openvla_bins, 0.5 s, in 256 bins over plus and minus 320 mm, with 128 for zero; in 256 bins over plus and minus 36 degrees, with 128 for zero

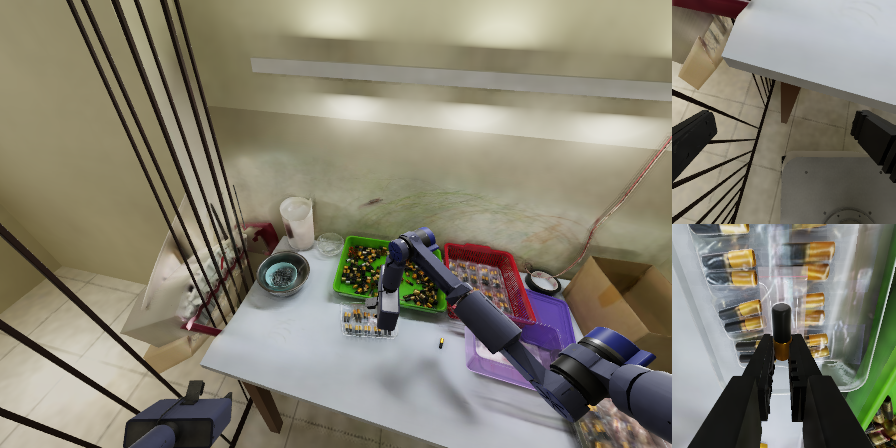R 138 274 801, -1 76 66, 14 -65 75, 7. L -282 386 605, 0 21 98, 100 -2 0, 82. Base. Camera 766, 1 -75 -66

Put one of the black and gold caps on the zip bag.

121 129 129 126 125 125 0 128 128 128 128 128 128 255 128 128 128
